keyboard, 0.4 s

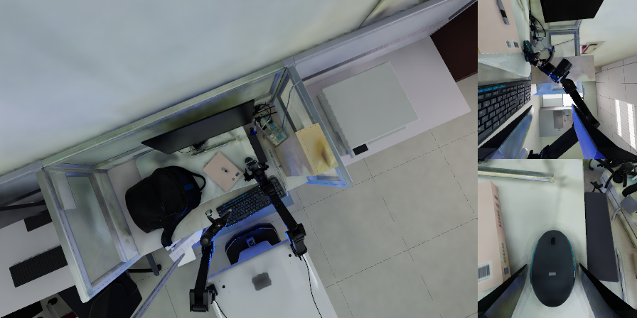R 84 1260 69, -32 75 58, 87 -1 50, 81. L -55 1138 -197, 65 -1 76, -1 -100 0, 64. Camera 1339, 0 100 9, 100 0 0

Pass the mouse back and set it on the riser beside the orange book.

R> d3 r11 s4 L> x1
